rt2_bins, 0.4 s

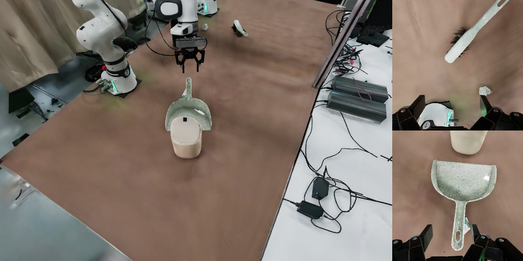R 395 -418 185, 19 -29 -94, -79 -61 2, 66. L 307 360 273, -22 4 -98, -17 -99 0, 88. Camera 855 -1144 851, -31 51 -80, 87 50 -1

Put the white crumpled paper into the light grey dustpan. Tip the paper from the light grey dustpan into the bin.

0 122 133 118 125 124 121 63 71 91 76 128 132 121 1
